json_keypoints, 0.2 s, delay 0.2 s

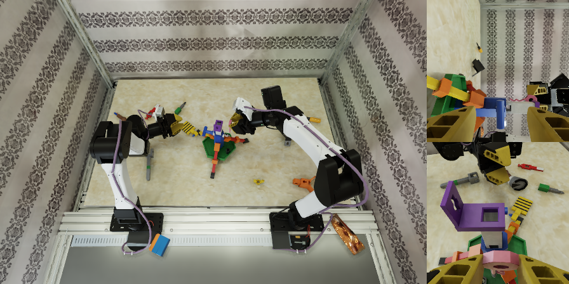R 323 -69 220, 20 82 -53, 97 -25 -3, 27. L 381 151 139, 32 -95 0, 0 0 100, 43. Camera -173 -11 966, 49 2 -87, 0 -100 -2
{"right": {"points": [299.2, -168.2, 283.6, 300.6, -63.3, 220.8, 345.9, -75.3, 219.3]}, "left": {"points": [342.8, 265.0, 139.4, 381.5, 151.3, 170.2, 381.3, 151.5, 107.6]}}

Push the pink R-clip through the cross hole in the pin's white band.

{"right": {"points": [305.1, -161.7, 276.0, 316.6, -57.2, 217.1, 336.1, -61.6, 216.7]}, "left": {"points": [342.8, 264.9, 139.6, 381.5, 151.2, 171.0, 381.3, 151.4, 107.3]}}
